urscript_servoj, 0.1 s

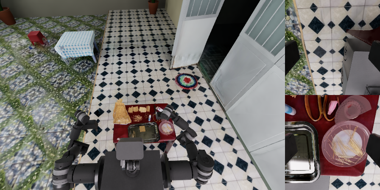R joints 155 -84 40 82 46 -112 -130, 464 -261 145, 20 2 -98, 8 -100 0, 86. L joints -120 -77 112 -114 -33 135 -39, 372 412 127, -3 -1 -100, 4 -100 1, 86. Camera -92 -48 1234, 62 -2 -79, -3 -100 0
servoj([2.7008, -1.4740, 0.6900, 1.4356, 0.8053, -1.9469, -2.2660]) # right
rq_move(0) # right
servoj([-2.0912, -1.3447, 1.9498, -1.9823, -0.5709, 2.3591, -0.6886]) # left
rq_move(0) # left

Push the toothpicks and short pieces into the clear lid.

servoj([2.7700, -1.6115, 0.6505, 1.2009, 0.7337, -1.8202, -2.3342]) # right
